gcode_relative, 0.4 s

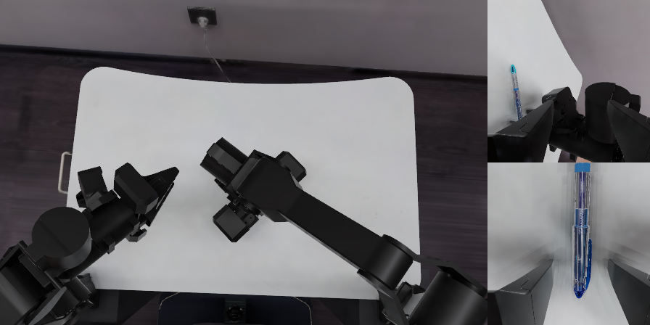R 195 -35 14, -1 0 -100, 71 -70 0, 44. L 209 113 181, 65 -62 -44, 31 -31 90, 45. Camera 148 -6 751, 16 1 -99, 4 -100 0

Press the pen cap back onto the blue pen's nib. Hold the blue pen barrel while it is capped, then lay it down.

T1 G91 G1 X0.4 Y-0.2 Z55.4 A0.0 B0.0 C0.0 S44.1
T2 G91 G1 X0.0 Y0.0 Z0.0 A0.0 B0.0 C0.0 S44.4
